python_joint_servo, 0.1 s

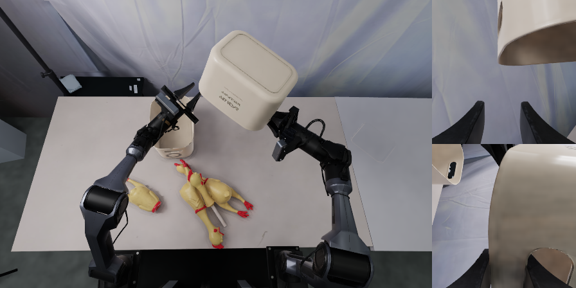R joints -12 90 -70 -93 -57 -5, 425 -206 365, 70 69 -18, 20 5 98, 24. L joints -15 124 -90 40 -55 -23, 540 21 341, 63 -73 29, -68 -69 -26, 31. Camera 76 -26 974, 39 -3 -92, -2 -100 2
right.servo_j([-0.217, 1.575, -1.216, -1.620, -0.986, -0.079])
right.gripper.move(0.024)
left.servo_j([-0.269, 2.171, -1.571, 0.705, -0.965, -0.397])
left.gripper.move(0.031)

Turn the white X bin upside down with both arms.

right.servo_j([-0.220, 1.556, -1.231, -1.588, -0.991, -0.072])
right.gripper.move(0.000)
left.servo_j([-0.146, 1.948, -1.279, 1.017, -0.911, -0.513])
left.gripper.move(0.032)
